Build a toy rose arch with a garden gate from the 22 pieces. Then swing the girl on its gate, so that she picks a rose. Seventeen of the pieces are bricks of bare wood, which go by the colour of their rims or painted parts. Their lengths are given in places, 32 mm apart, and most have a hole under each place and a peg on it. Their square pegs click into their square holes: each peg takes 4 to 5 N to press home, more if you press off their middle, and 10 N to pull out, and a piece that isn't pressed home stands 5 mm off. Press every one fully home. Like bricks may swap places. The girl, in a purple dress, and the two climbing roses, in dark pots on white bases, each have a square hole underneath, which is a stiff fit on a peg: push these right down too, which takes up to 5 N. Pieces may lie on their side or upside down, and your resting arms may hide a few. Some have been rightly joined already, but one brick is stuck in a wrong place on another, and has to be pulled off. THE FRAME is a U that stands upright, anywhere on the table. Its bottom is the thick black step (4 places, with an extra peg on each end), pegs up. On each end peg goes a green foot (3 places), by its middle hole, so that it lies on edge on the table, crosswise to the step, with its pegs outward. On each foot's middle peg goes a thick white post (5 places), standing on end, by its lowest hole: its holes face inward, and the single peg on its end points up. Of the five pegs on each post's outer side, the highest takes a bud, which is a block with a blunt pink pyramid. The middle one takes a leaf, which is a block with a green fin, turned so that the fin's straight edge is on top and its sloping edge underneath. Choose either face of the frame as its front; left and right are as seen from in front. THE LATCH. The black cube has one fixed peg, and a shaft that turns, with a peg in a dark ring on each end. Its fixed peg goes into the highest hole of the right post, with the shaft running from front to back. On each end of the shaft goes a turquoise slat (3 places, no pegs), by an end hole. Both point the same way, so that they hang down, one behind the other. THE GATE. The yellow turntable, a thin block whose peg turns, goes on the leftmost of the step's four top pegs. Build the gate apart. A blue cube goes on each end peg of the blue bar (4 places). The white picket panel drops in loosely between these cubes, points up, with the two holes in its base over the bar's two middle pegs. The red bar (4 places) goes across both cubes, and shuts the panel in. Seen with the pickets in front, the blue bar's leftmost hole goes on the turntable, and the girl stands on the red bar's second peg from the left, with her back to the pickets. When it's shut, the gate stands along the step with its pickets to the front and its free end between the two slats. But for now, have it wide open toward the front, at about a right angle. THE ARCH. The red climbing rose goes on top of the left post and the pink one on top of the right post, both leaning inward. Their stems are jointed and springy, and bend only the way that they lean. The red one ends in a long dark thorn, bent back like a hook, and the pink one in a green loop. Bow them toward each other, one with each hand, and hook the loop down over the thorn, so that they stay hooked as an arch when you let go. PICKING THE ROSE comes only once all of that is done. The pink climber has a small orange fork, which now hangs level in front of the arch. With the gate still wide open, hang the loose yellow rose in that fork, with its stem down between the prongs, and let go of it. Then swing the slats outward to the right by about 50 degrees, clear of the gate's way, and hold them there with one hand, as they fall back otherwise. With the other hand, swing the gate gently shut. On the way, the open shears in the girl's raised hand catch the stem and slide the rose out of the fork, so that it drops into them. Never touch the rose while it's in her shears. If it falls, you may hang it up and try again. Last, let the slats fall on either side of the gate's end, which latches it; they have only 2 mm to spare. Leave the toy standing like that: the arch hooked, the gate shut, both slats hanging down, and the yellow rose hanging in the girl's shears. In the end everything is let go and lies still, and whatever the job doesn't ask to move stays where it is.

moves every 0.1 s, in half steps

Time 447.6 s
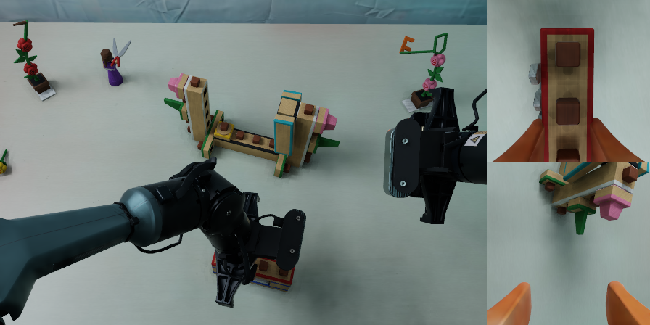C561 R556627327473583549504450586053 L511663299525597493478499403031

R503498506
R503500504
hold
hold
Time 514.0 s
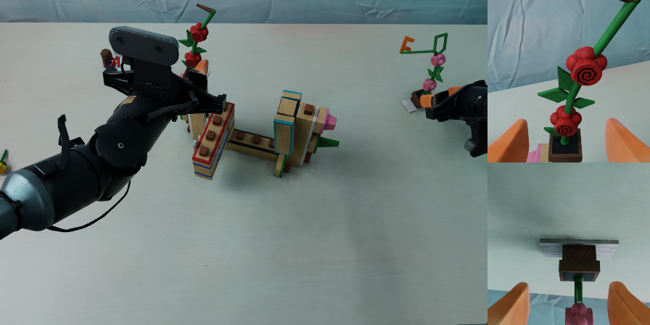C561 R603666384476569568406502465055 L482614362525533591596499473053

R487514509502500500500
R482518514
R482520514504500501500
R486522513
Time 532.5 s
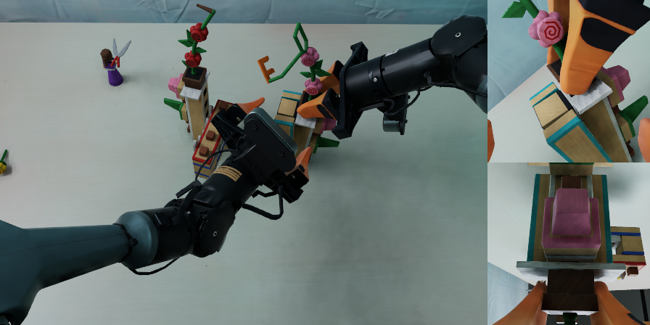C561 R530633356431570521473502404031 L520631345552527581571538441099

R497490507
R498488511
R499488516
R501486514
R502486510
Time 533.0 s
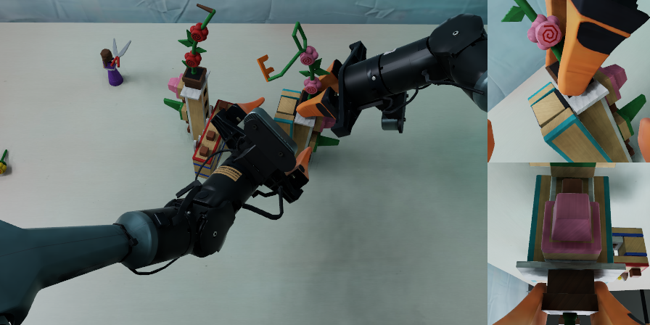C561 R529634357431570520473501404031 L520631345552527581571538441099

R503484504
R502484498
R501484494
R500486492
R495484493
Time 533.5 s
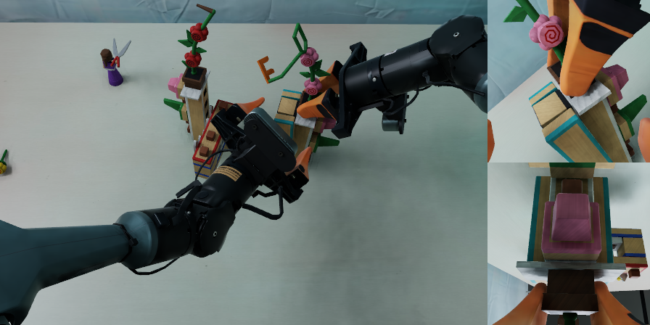C561 R530634356431570521473502404031 L520631345552527581571538441099

R489484496
R490484502
R493484505
R494484509
R494482513
R496482511
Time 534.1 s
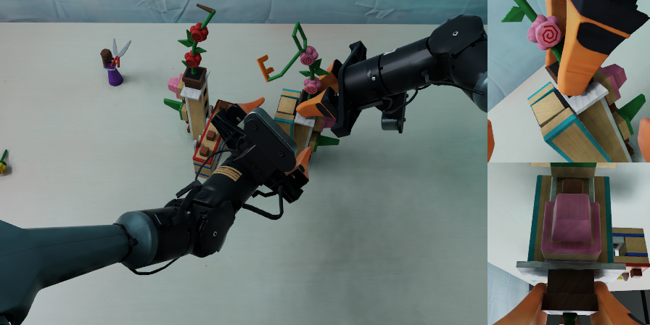C561 R529634357431570521473502404031 L520631345552527581571538441099

R497484507
R498484500
R499484496
R500484498
R498486498
R498486498
R498486498
R498486498
R498486498
R498486498
R498486498
R498486498
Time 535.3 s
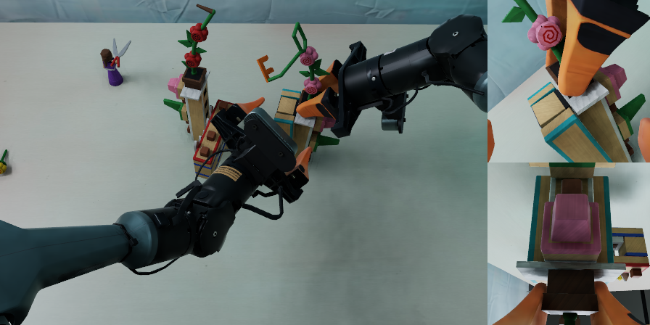C561 R529634357431570521473502404031 L520631345552527581571538441099

R498488500
R498488500
R496488501
R496488503
R498488502
R498488502
R498488502
R496488503
R496488501
R496488503
R498488502
R498488502
R498488502
R496488503
R496488503
R498490502
R498490502
R498490502
R498492502503498504490
R498496502
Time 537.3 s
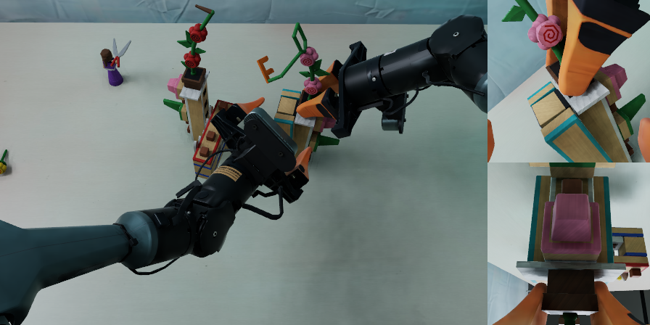C561 R529633356431569521473502404031 L520631345552527581571538441099

R498498500501496504490
R500502500501494504490
R502510500498494502490
R504518497496496499490
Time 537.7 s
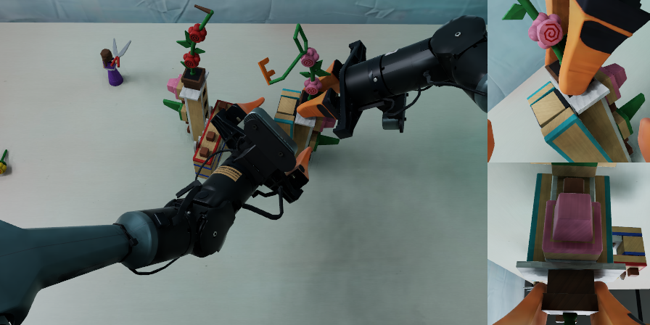C561 R529633356430569520475504403031 L520631345552527581571538441099

R506524497493498497490
R505528495491498498490
R509534494491498496490
R511540492489496494490
R510546490488496492490
R512552490488496490490
R514558487486496488490
R516564487484496489490
R516562487484496489490
R514562487486496488490
R514560487486496488490
R514562487486494488490
R512548490488496492490
R509536492491498494490
R505526495493498497490
R501516496494498499490
R498506498496498501490
R496494501498500502490
R496496501
R496498501
R496498501
R496498501
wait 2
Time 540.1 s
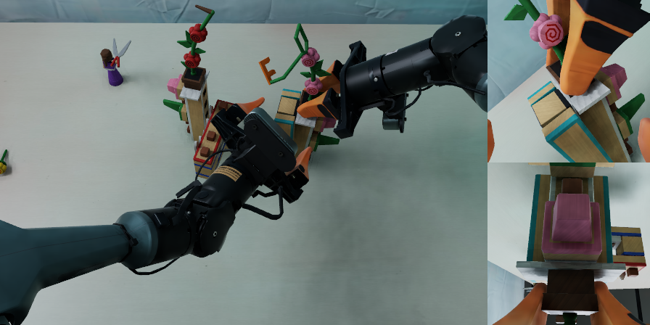C561 R530633356430569520475503403031 L520631345552527581571538441099

hold
hold
hold
hold
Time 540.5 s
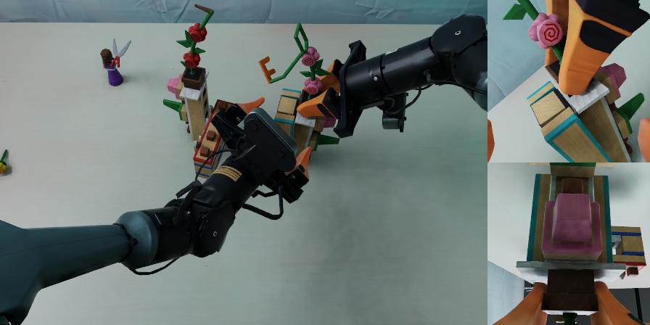C561 R529633357430569520475503403031 L520631345552527581571538441099

R500500500500500502523 L477478506502490500500
R500500500500500502523 L455460511504482499500
R500500500500500500518 L439444514508476499500
R511496496 L426440520507474497490
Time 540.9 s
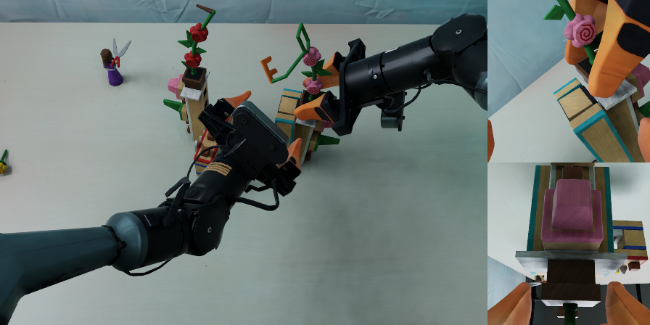C561 R529632357429567520475502403053 L514627346545526585576539448097

R521490492 L419446526506472497490
R528486489 L417452526504472497494
R541478490503502493500 L410460529502470498491
R551470490508502490500 L408468532500470498491
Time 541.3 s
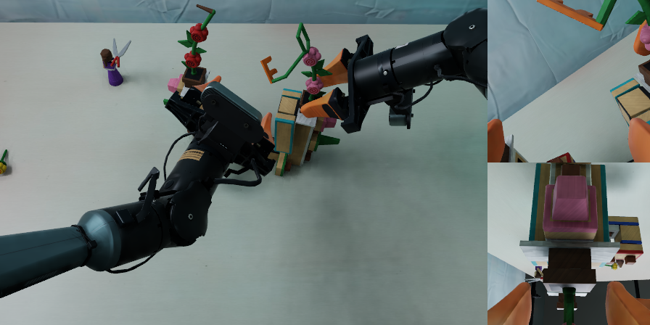C561 R532629356428567520475502403053 L502620350532525591583538460083

R557468489510504488500 L408472532498470498500
R555478481513506481500 L406478532497470496491
R554488473514506475500 L406482530497470494491
R551498468515506471500 L406486530497470494500
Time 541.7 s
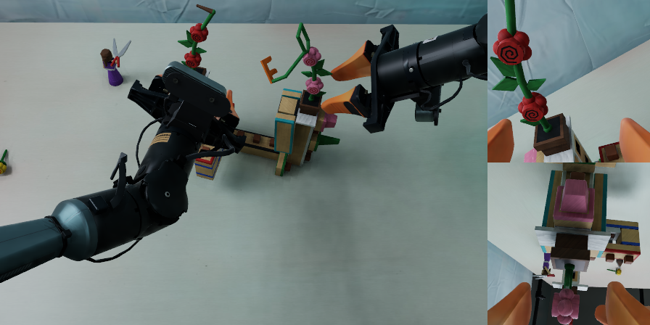C561 R538623353433570526474511404053 L487618356517526595590536474073

R552508462515506471500 L408492530497470493491
R552514462514506469500 L408496532495470493492
R549514460514506469500 L410498531495470493500
R549516460516504468500 L410502531496470491491
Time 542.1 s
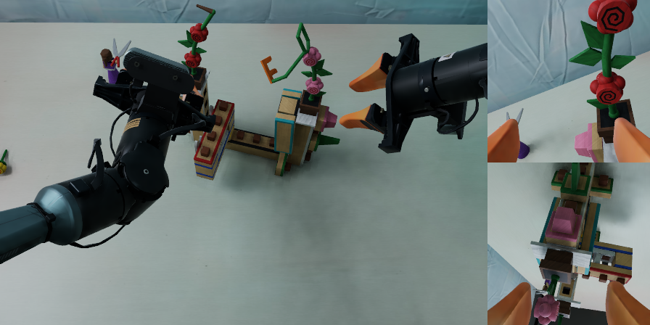C561 R545622347444576533474522406053 L473619361502529596594532489063

R547518458516502468500 L413504533498470490491
R545518459516502468500 L415506534498472488500
R545520457518500468500 L420518538497472486494
R545520457518500468500 L424528541497470486494
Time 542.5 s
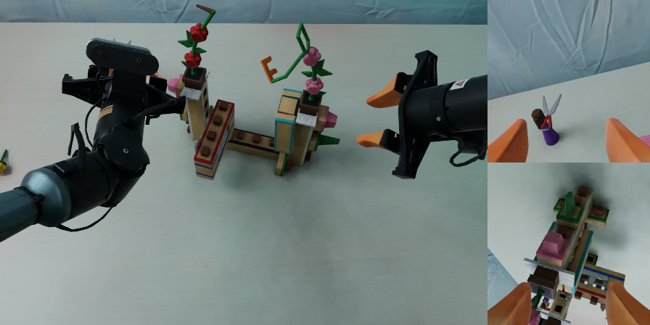C561 R550623340455580541477534409053 L458622366488531594596527504053

R543520459518498468500 L431532542497472484500
R544520461518498468500 L435538543499472484500
R544522461518498468500 L438542546501472484500
R544522461518496468500 L442544546501474484500
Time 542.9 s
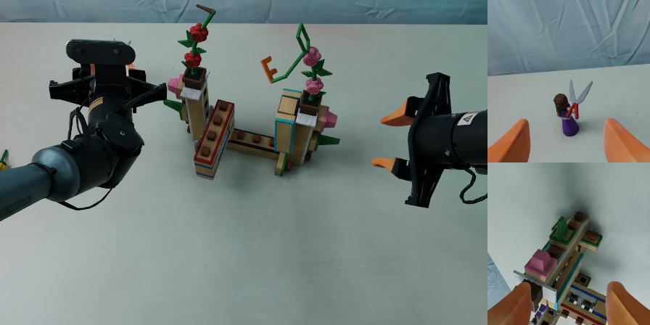C561 R555625332466581548484545412053 L447630373475535590596519519051

R534516475514498477500 L452550546503478485500
R524512489509498484500 L460554546503480485500
R516510499504500491500 L466556547505482485500
R513508502502500491500 L474560546505486485500
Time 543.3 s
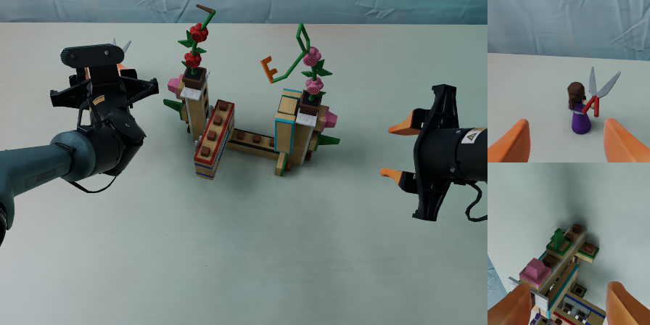C561 R557625330469581550487548414053 L440641379467538587595512530051

R512508500503500493500 L482564544506488487500
R512508500503500493500 L486564543506488487500
R513508502503500493500 L494566542506492489500
R512508500502498491500 L497562539506494489500
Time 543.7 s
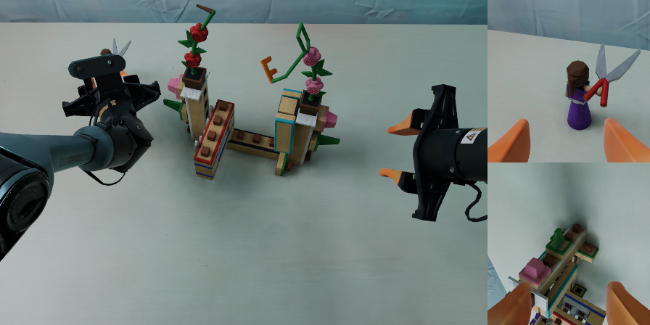C561 R557625330469581550487548413053 L438654385465539585593505536051

R512508500502498491500 L500552535506496491500
R512508500503500493500 L501534528507496493500
R512508500503500493500 L499524527505498495500
R512508500503500493500 L497518525506498497500
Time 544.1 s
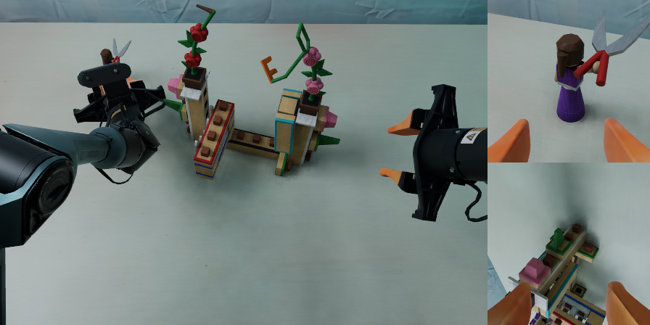C561 R557625330469581550487548413053 L439662388465540585592501538051

R512508500502498491500 L497516525
R512508500502498491500 L496514521504500497500
R512508500503500493500 L497508517
R513508502503500493500 L494502520
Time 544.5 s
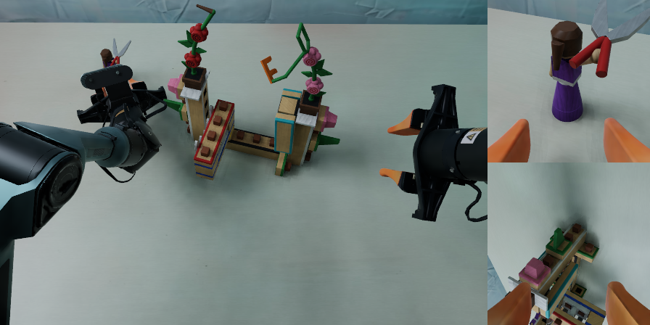C561 R557625330469581550487548413053 L439666391465539585592500538051

R513508502503500493500 L494500520
R512508500503500493500 L492500522
R512508500502498491500 L492500522
R512508500502498491500 L495500517
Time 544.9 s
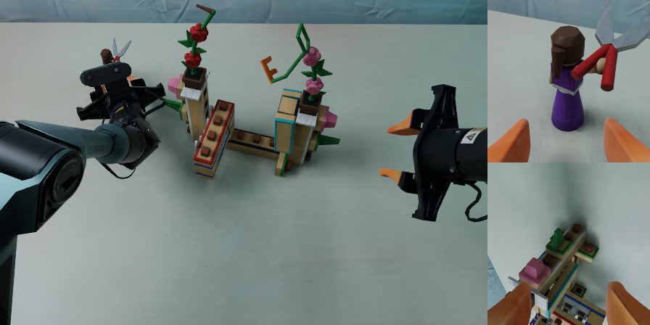C561 R557625330469581550487548414053 L438666393464538585592499539051

R512508500502500491500 L498500511
R512508500503500493500 L500498508
R513508502503500493500 L499498506
R513508502503500493500 L499498506
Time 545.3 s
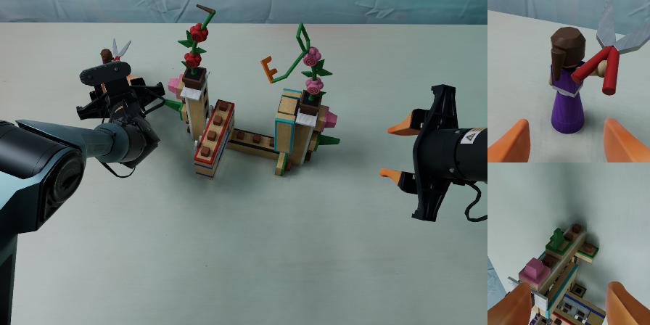C561 R557625330470581550487548413053 L438666393464538585592499539051

R512508500505498493500 L499498506
R512508500504498491500 L499498506
R512508500502498491500 L499498506
R513508502503500493500 L499498506
R513508502503500493500
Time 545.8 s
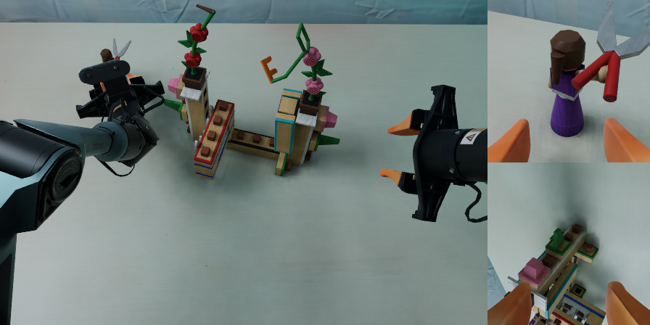C561 R557625330470581550487549414053 L437666394465539585592499539051

R513508502503500493500
R512508500503500493500
R512508500503500493500
R512508500503500493500
R512508500503500493500
R513508502503500493500
R511506502503500493500
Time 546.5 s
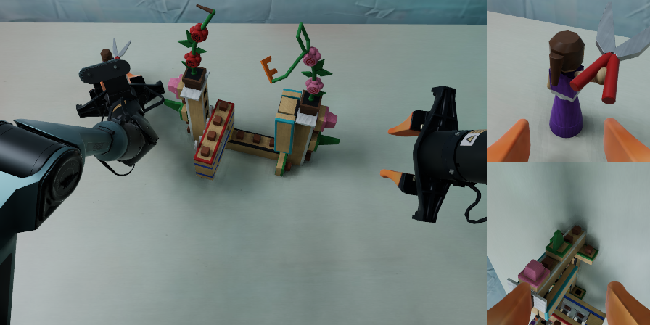C561 R557626330470581551487549414053 L437666394465539585592498538051

R508504500
R506504501
R506504499
R506504499
R504504499
R504502499
R504502501
R506502501
R504502501
R504502501 L494504513
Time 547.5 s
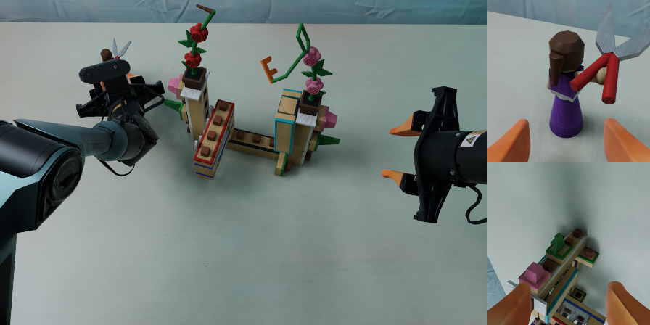C561 R558626330471581551488550414053 L437666395465539585592498538051

R504502501 L489508527
R504502501 L488508525
R504502501 L488508523500498502500
R504502501 L492508520
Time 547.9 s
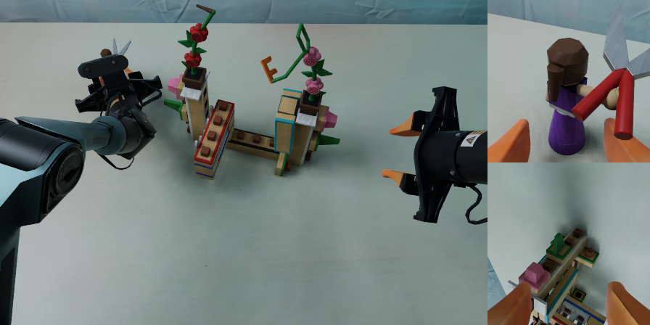C561 R558626330471581551488550414053 L436668399465538585592499539051

R504502501 L494506513
R504502501 L494506511
R504502501 L494506511
R504502501 L494506513
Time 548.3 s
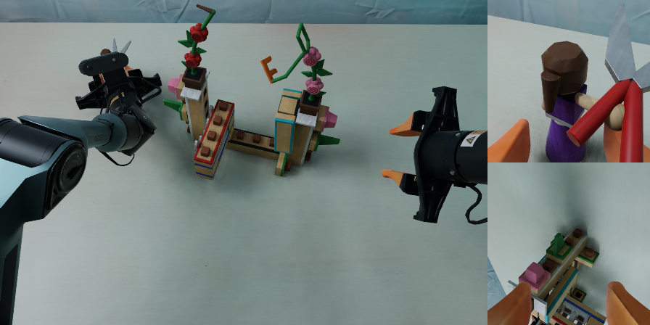C561 R558626330471581551488550414053 L435669401464538585592499539051

R506502501 L494504511
R504502501 L496504509
L495504507
L495504507
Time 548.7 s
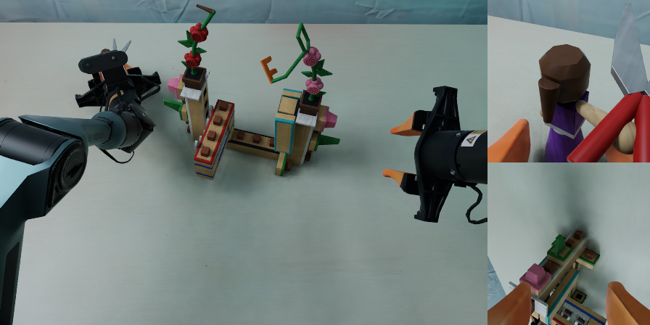C561 R558626330472581551488550414053 L434670403464538585592499539051

L497502505500500498482
L498500502500500500482
L500500500500500500491
hold
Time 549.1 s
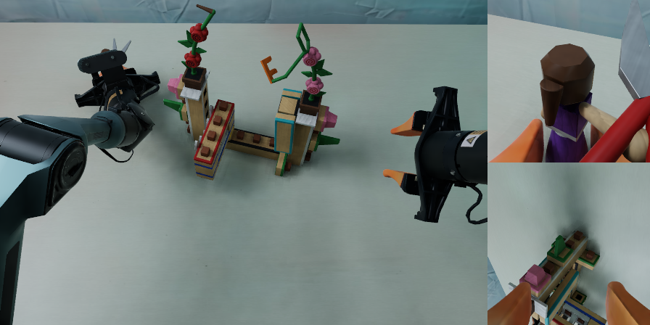C561 R558626330472581551488550414053 L434670403464538585592499539033

hold
hold
L500498500500500500467
L500498500500500500467
L500498500500500500476
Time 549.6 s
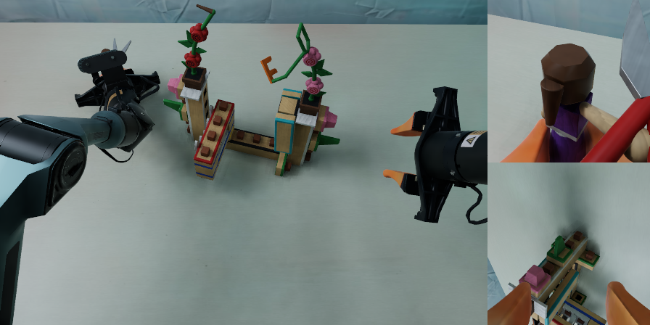C561 R558626330472581551488550414053 L434670403464538585592499539024

L500498500502500500476
L500498500502500500476
hold
hold
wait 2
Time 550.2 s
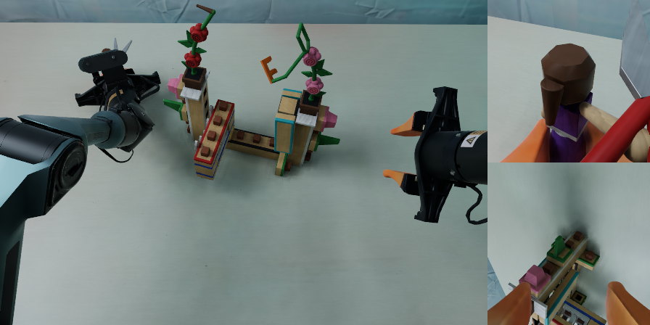C561 R558626330472581551488550414053 L434670403465538585592500538024

L498478498
L498458498
L497426493504494491490
L496400489508490480490
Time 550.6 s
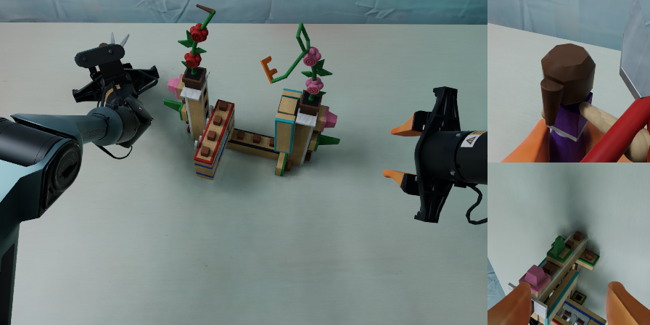C561 R558626330472581551488550414053 L434664403464538585592496540024

L511380492517498470490
L528370497522506467490
L543368500525516471490
L551366500528522474490
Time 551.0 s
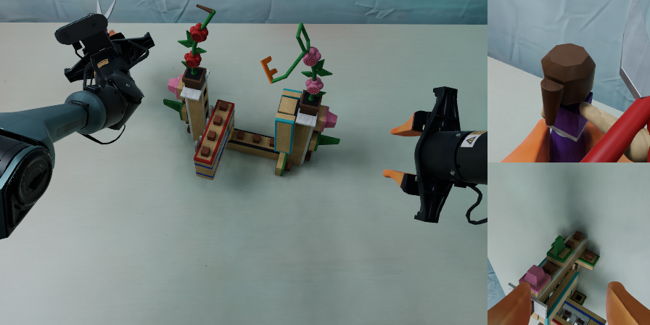C561 R558626330472581551488550414053 L437644403472532591590477536024

L557366497526526479490
L560366493527528483490
L560366484526530487490
L563368478525532491490
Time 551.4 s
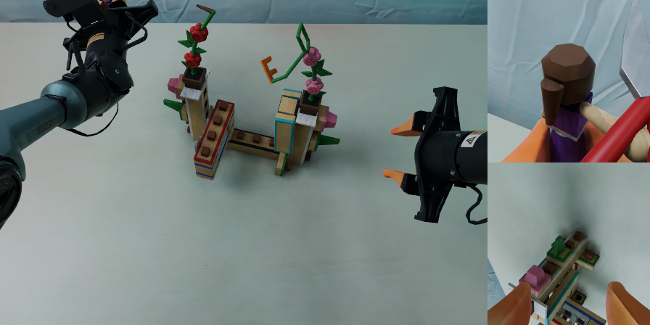C561 R558626330472581551488550414053 L446622403488519597591464518024

L565370469525532493490
L564370463524532497490
L564374453525532501490
L567376447525534503490
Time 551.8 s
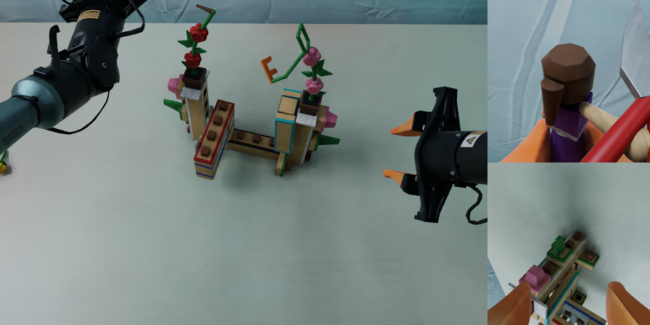C561 R558626330472581551488550414053 L454602399505505600592461497024

L570380438526534507490
L571384434526534509490
L571390425527534513490
L572396419527534515490
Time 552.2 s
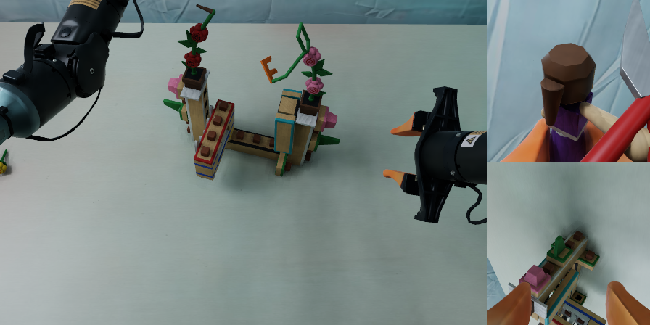C561 R558626330472581551488550414053 L465583389523491597592469475024

L573408413528534519490
L575416410528534521490
L569434416526532521490
L563446423524528518490
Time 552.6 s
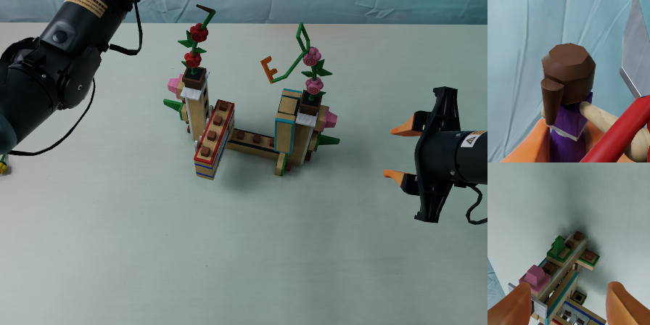C561 R558626330472581551488550414053 L477571377542482589588485455024

L551460435519524515490
L534472455514516508490
L529478460511514506490
L527482462509512506490
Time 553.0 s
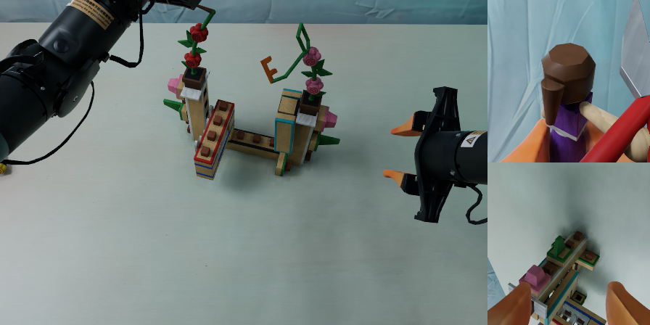C561 R558626330472581551488550414053 L483568371552479583584495446024

L528482464509512504490
L524482467509512504490
L519484470509510502490
L517484472507508503490
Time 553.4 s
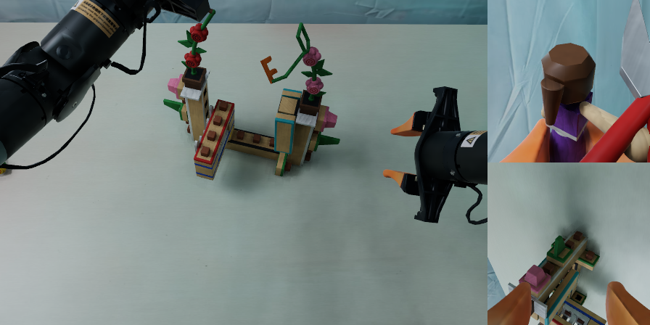C561 R558626330472581551488550414053 L486567368557479579581500442024

L515484473506508501490
L516484475506508501490
L516484475506508501490
L512486479506506499490
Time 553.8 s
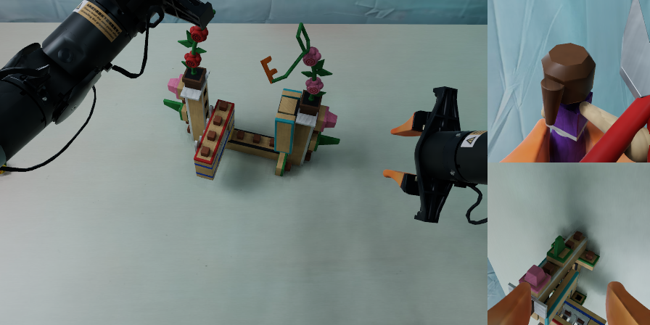C561 R558626330472581551488550414053 L488567366560479577579503439024

L507486482504504497490
L503486485
L504486487
L504486487
L502488487
L502488487
L502488487
L502486487
L502486487
L502486489
L502486489
L502486489
L502486489
L502486489
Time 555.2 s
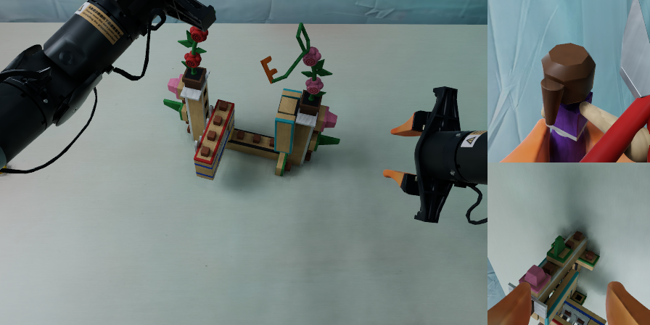C561 R558626330472581551488550414053 L489566365561478576579503438024

L500488490
L499490492
L499494496
hold
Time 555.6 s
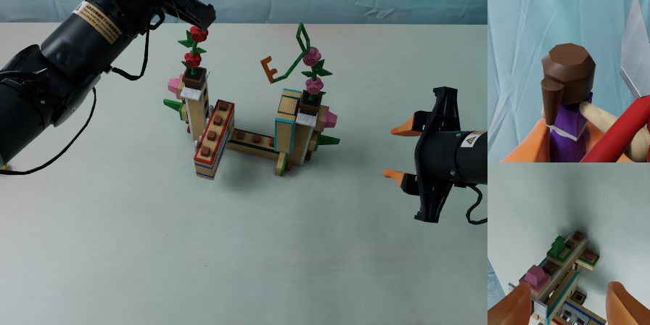C561 R558626330472581551488550414053 L489565364561477576578504438024

L522506477505510507490
L543512457509520515490
L546514455511522516490
L554524451510524519490
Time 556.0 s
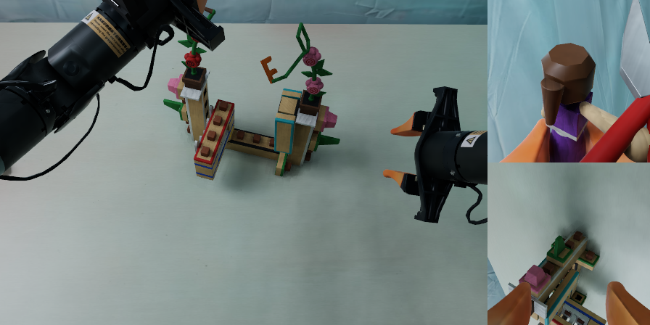C561 R558626330472581551488550414053 L495566358569478569572512431024

L555532449510526519490
L550532454507524517490
L550542454505526517490
L551552456503526518490
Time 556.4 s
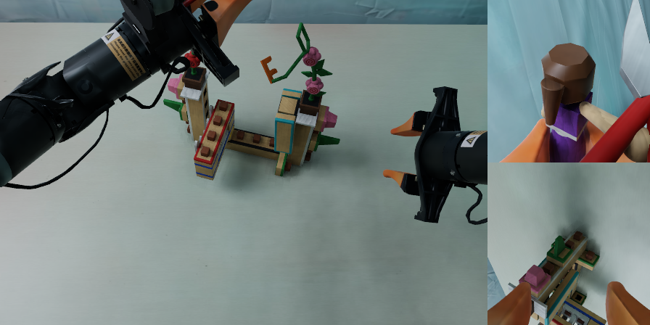C561 R558626330472581551488550414053 L504571350580482557560522423024

L551558458503526518490
L550570464499526518490
L551580468497526519490
L549588468496526519490
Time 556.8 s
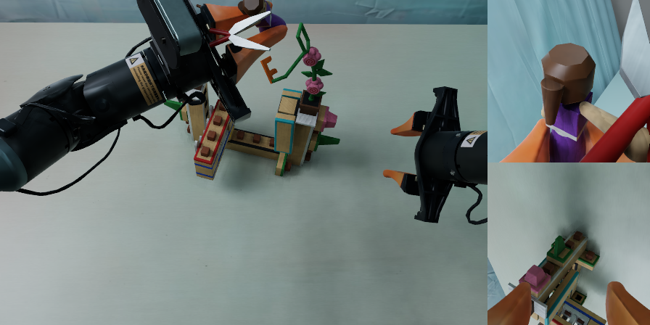C561 R558626330472581551488550414053 L512579343589488544545529416024

L535566481495518515490
L531568482492516514490
L533574480492518514490
L538588474491520516490
